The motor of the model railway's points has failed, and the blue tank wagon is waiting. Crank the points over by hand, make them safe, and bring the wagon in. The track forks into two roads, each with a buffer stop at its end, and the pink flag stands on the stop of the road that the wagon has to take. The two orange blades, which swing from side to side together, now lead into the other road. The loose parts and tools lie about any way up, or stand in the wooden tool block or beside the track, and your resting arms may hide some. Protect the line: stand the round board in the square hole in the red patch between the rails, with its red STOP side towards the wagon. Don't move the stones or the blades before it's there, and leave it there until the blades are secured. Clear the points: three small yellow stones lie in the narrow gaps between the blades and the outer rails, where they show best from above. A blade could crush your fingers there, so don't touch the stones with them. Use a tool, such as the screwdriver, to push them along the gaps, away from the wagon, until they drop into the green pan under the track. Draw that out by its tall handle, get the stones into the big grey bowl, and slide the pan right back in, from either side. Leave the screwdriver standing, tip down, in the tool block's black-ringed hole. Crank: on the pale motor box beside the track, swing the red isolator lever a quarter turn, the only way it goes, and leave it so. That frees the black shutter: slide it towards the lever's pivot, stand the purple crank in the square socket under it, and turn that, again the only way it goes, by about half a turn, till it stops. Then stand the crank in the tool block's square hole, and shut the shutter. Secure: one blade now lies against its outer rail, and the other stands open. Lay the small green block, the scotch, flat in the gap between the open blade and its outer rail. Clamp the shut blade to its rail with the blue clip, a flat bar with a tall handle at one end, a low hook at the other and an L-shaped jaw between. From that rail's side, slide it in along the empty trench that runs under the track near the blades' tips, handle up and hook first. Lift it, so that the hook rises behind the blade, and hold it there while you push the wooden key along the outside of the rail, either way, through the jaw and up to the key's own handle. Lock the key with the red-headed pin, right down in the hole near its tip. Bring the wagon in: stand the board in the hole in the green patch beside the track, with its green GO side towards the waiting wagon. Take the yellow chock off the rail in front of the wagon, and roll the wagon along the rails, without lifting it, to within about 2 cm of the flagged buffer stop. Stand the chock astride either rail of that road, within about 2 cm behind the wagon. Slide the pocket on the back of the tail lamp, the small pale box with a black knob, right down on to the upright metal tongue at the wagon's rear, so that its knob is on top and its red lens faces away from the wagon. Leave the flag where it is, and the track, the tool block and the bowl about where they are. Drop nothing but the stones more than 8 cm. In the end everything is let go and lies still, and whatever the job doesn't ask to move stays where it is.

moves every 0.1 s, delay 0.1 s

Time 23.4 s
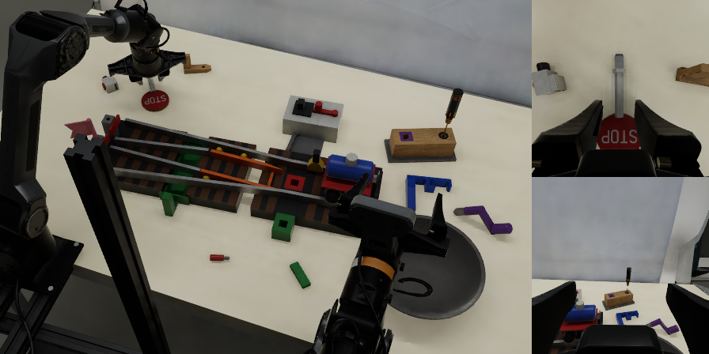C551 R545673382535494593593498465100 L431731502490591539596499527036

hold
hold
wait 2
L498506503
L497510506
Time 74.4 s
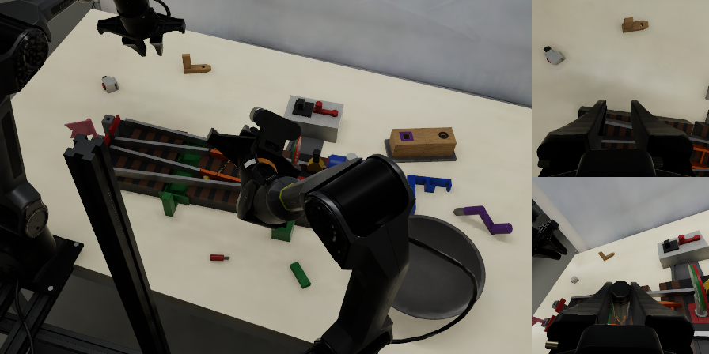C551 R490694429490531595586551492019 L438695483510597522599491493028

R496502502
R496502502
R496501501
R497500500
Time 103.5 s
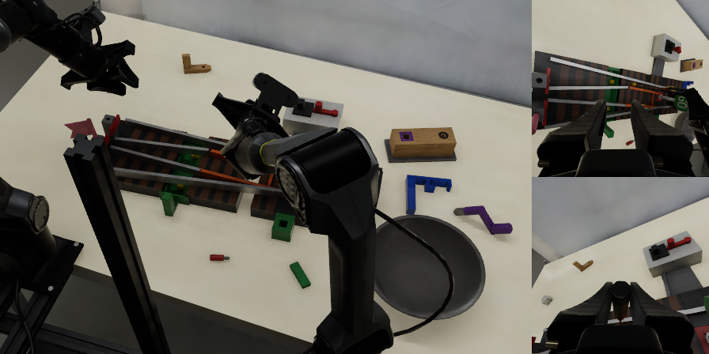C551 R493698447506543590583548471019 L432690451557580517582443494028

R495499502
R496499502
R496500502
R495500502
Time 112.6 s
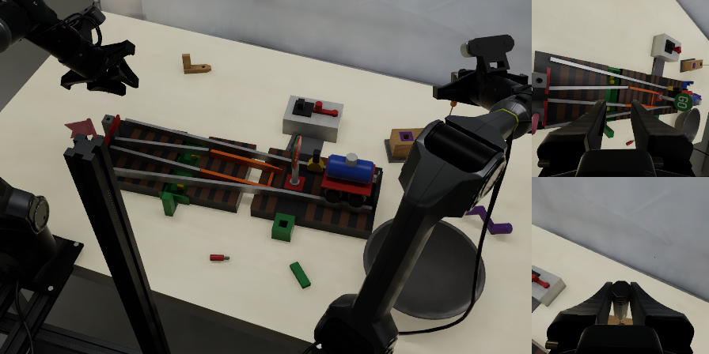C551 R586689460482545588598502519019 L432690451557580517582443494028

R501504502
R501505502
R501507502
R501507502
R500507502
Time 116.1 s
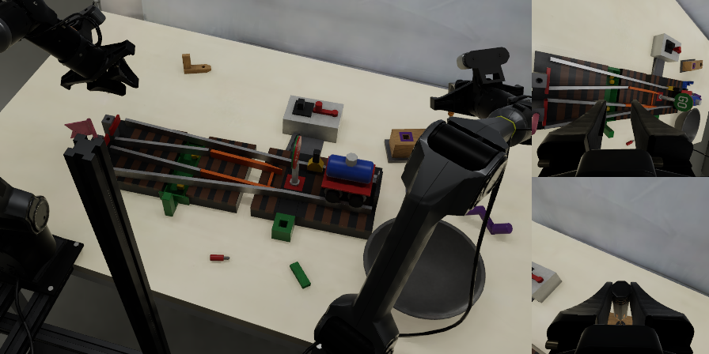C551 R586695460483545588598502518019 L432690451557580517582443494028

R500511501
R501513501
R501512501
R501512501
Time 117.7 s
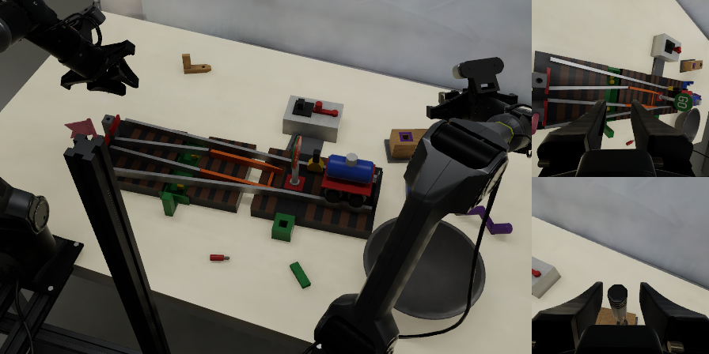C551 R586701460482546587598503519040 L432690451557580517582443494028

R504481483
R504473481499502496500
R504468479497505493500
R488476487493504491500
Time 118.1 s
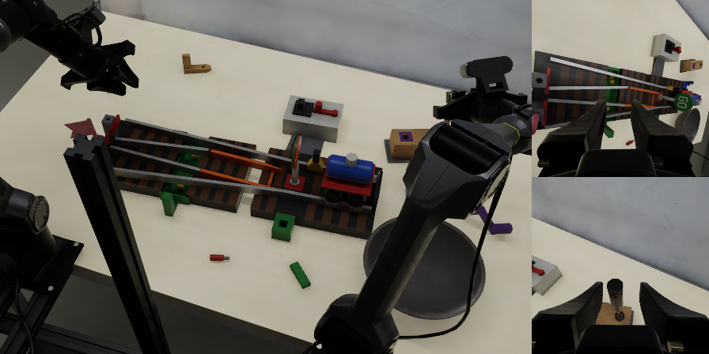C551 R587694455484546587598500518040 L432690451557580517582443494028

R475486496490503489500
R465496503489501490500
R459502506490500491500
R460503507492499491500
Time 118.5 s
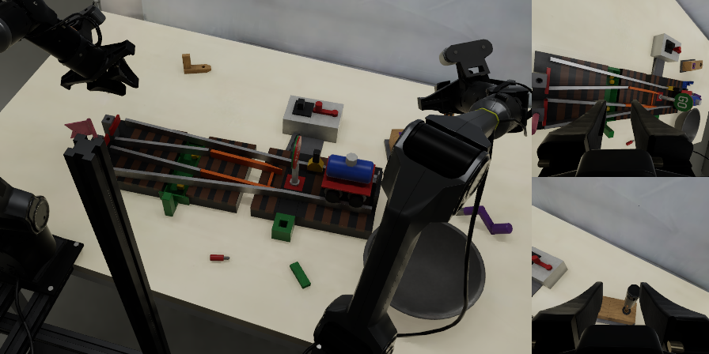C551 R578691454489556582598492518040 L432690451557580517582443494028

R462503507494500491500
R476501505497501492500
R475502502498502490500
R472503501498502487500
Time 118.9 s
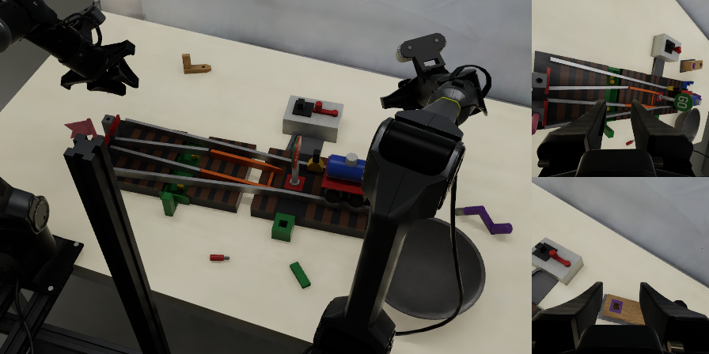C551 R564693457492563577597486522040 L432690451557580517582443494028

R466504501498503485500
R474501501500502488500
R475498500504501489500
R473497499507500488500
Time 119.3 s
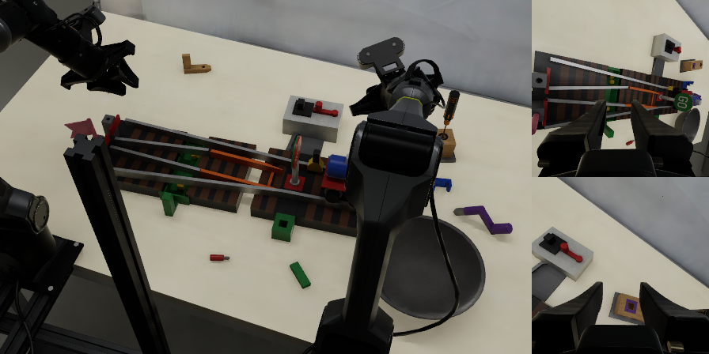C551 R552697456500567575594475522040 L432690451557580517582443494028

R466497499509499486500
R474495501508499489500
R474492499509497493496
R471489497511495495500
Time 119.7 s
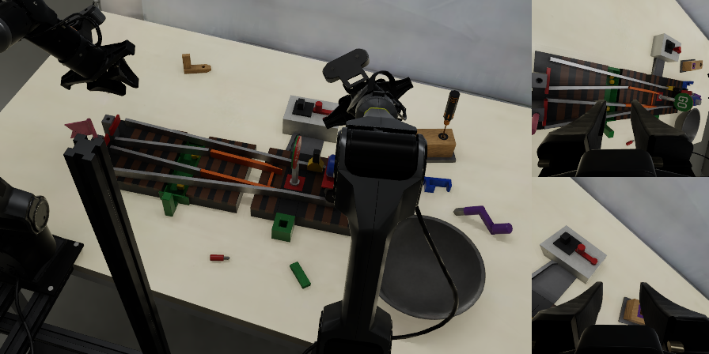C551 R541699455505563578590463524040 L432690451557580517582443494028

R464489495513492496500
R471489498512493497500
R468489495511490500500
R463488492510489502500
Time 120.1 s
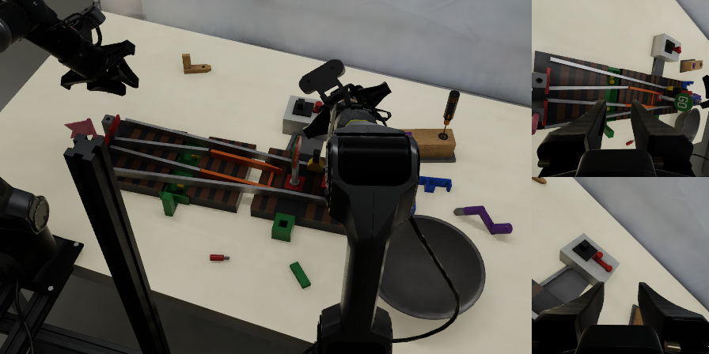C551 R531699453501556583586457527037 L432690451557580517582443494028

R458489489510487504500
R467489493509490503500
R467490490507489505500
R465490486505487506500
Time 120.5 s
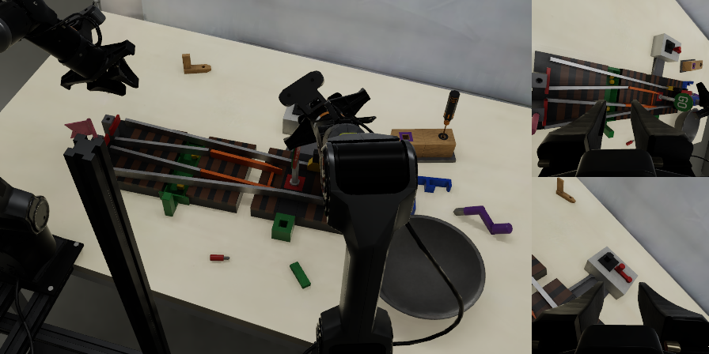C551 R521699449491551585585459534037 L432690451557580517582443494028

R459492481504485508500
R469492487504489506500
R469494485502488506500
R467495481500486506500
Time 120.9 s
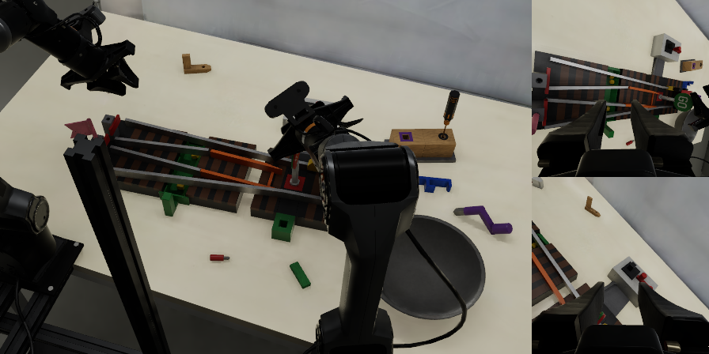C551 R511699444478549584582463543037 L432690451557580517582443494028

R465497478499485507500
R461501477497483506500
R458504478496481505500
R464504482497483504500
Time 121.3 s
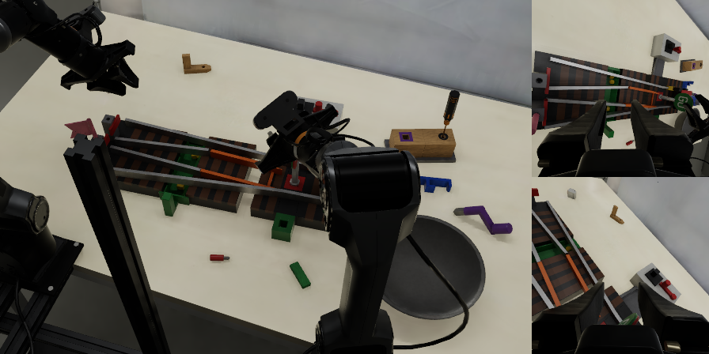C551 R500701437461551577576471558037 L432690451557580517582443494028

R463506483497482505495
R460510483496482505495
R463511485496484505500
R461512488498482506500
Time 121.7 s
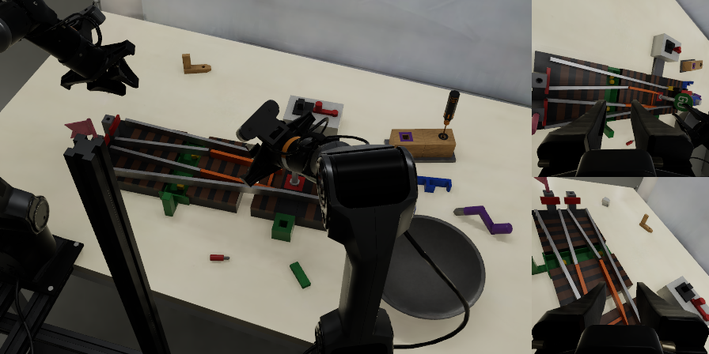C551 R489705432447553566565476572033 L432690451557580517582443494028

R458511492500480507500
R465507495501483507500
R464507493501483507500
R461509490500482508500
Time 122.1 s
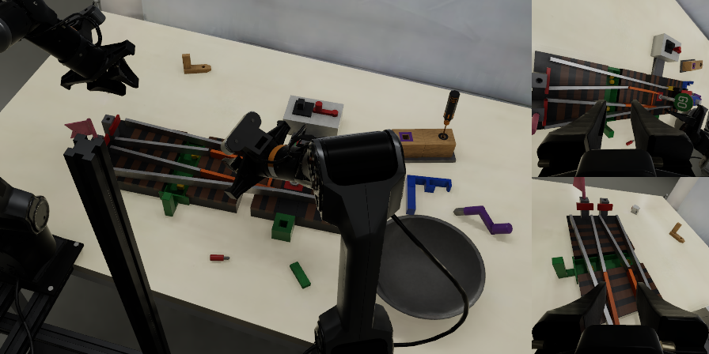C551 R480709430435551556555482581033 L432690451557580517582443494028

R464509490500483508500
R464512486499483508500
R465514484497484508500
R466515483496484507500
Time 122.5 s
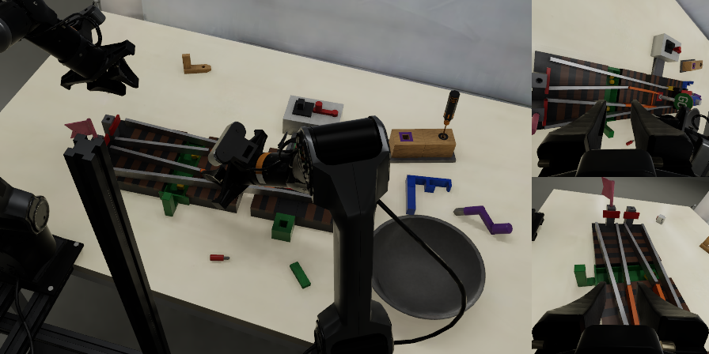C551 R468716426422547541541489590033 L432690451557580517582443494028

R476507487498489505500
R481507489498491505500
R482507491497492504500
R483508492497492504500
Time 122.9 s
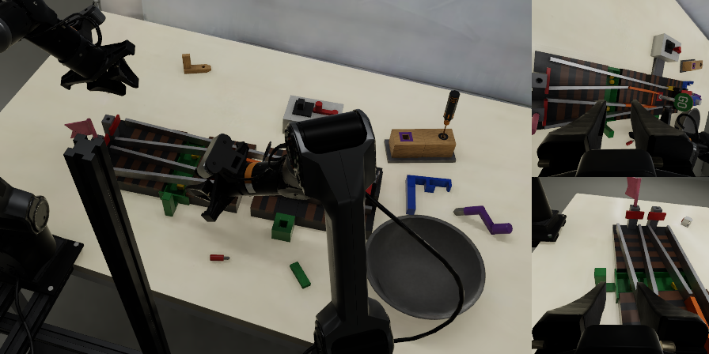C551 R462721423417546532533494594033 L432690451557580517582443494028

R485507492497493503500
R486505491497493503500
R488503493498494503500
R489502494498495503500
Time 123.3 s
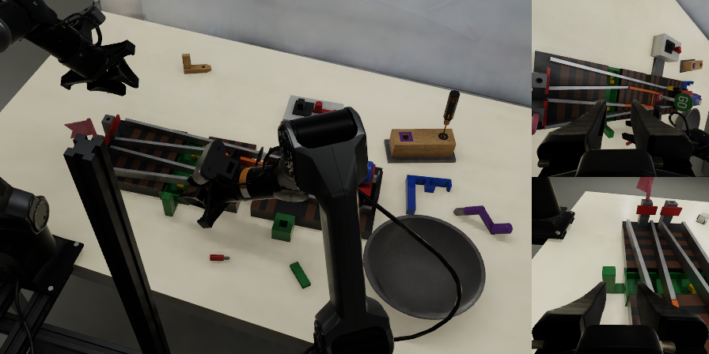C551 R459725421415546525527498596033 L432690451557580517582443494028

R489501494498496503500
R490501494498496503500
R490501494498495503500
R492499495499496503500
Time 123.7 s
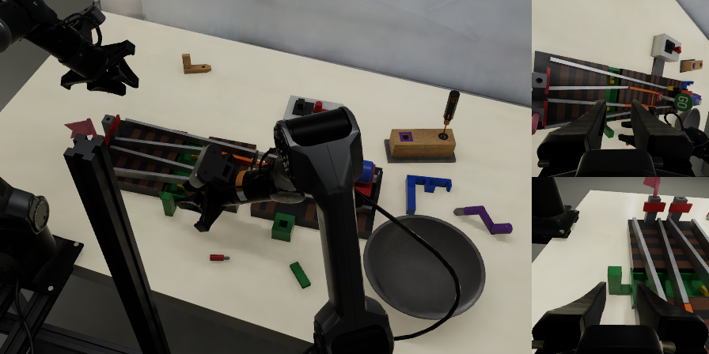C551 R457727420414546523526500597033 L432690451557580517582443494028

R493497496500497503500
R495496497500497503500
R495495497500497503500
R495495498500498503500
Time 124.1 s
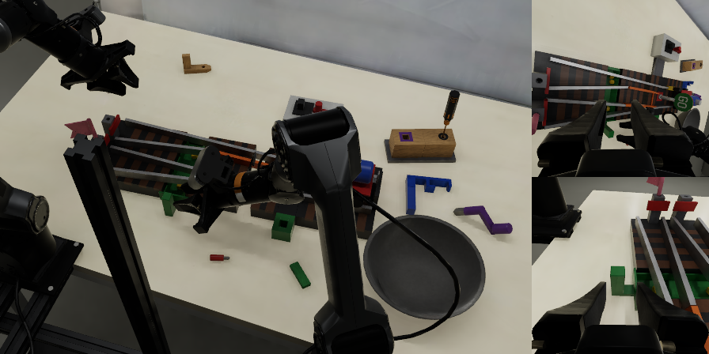C551 R456727419414546521524501597033 L432690451557580517582443494028

R495495497500498503500
R497496498
R498498498
hold
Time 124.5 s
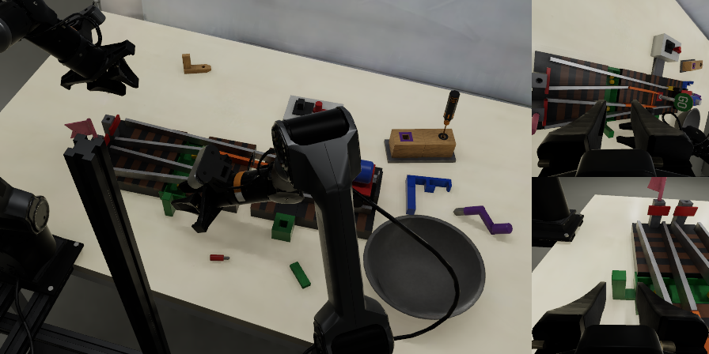C551 R456726419412544521523501597033 L432690451557580517582443494028

hold
hold
hold
R494503502
R489506503
